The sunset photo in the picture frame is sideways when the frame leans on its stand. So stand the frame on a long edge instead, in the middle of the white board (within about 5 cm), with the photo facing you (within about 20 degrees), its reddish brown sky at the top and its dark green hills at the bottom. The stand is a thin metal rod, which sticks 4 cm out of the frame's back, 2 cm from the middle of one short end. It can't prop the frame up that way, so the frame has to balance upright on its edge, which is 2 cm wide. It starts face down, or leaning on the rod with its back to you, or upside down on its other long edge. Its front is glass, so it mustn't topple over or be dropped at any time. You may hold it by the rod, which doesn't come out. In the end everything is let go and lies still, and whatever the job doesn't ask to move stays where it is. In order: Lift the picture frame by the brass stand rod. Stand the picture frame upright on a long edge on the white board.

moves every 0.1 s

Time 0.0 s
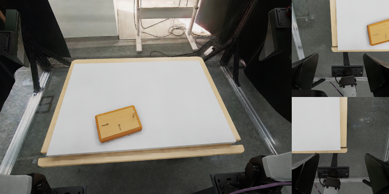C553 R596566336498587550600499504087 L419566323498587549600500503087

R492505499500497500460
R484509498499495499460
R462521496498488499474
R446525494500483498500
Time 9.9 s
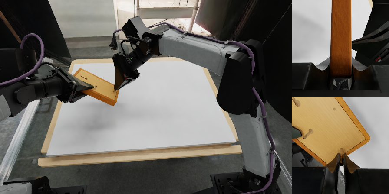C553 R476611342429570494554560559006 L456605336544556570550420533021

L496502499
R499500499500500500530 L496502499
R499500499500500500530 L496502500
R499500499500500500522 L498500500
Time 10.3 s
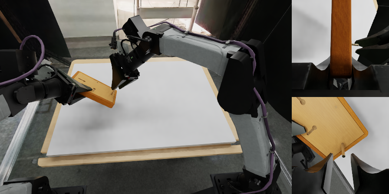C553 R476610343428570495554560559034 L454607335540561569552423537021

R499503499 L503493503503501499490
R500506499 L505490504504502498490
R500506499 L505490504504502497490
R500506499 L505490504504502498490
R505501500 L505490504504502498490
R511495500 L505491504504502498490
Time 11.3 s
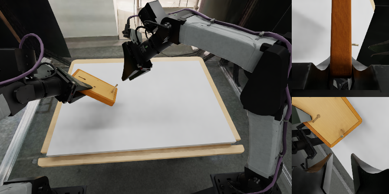C553 R490597344427568503557558558034 L455604337541557571551421534021

R586481490507514487500 L525487517479495486490
R587489491507517484500 L535490521466493480490
R589494494507518482540 L545499523455489478490
R591496495506519480540 L548508519448485478490
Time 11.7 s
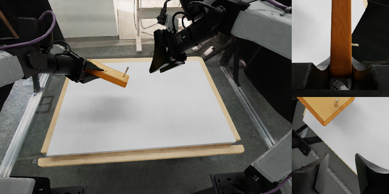C553 R515585342434571522570548553062 L467596349550564559536423553021

R585498495504518480536 L549523514442482481490
R579501493503516481514 L548533510439480484490
R558510492499511483508 L547545506438478489490
R541517492497507486500 L547552501437477492490
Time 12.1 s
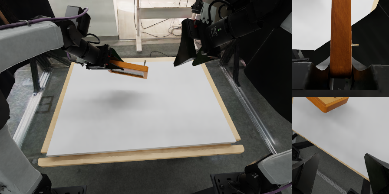C553 R534578342445574538581538545086 L483600359554576536517448583021

R524521493495504488500 L538551494445480497490
R516522494494502490500 L528546488452482500490
R514519495495502492500 L512532481464487502490
R512517496496501492500 L502521479474492502490
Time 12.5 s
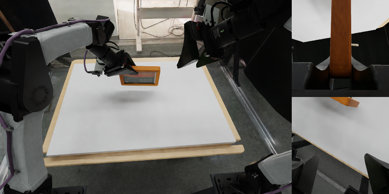C553 R537579341448576538583535543086 L496611364554583513500484599021

R512517497496501493500 L497515478480495502490
R512517497496501493500 L497514479484498502490
R509515497496501494500 L497515480485499502490
R506510498497501496500 L496515481486499502490
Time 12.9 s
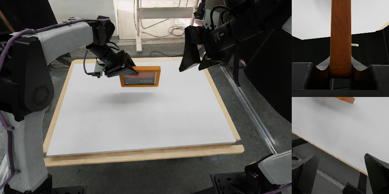C553 R540582340452580537585532541086 L496611363554584510497489599021

R503506499498501497500 L496514483488500502490
R501504500 L497511485490500502490
R500503500 L498507488493500502490
R498503501 L498504492496500501490
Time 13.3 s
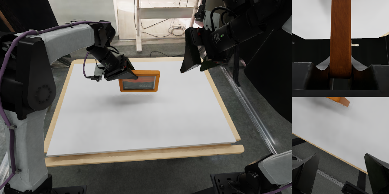C553 R541583339454581537586531540086 L495614360552585504497497600021

R498502501 L498502495
R498502501 L499501497
R498502501 L500501498
R498501501 L500501498
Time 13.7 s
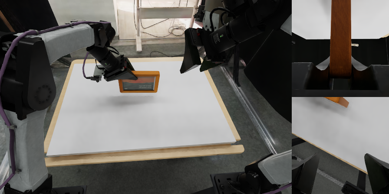C553 R541583340454581536586531540086 L495614359552585503497498600021

L499501498
L499501498
L499501498
hold
